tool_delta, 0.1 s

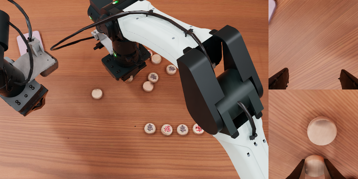R -21 693 383, 1 100 1, 79 -2 62, 23. L -228 602 284, 9 98 17, 77 5 -64, 57. Camera 707, 0 90 44, 100 0 0

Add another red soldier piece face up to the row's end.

R505500469501507502477 L530547471490547497501
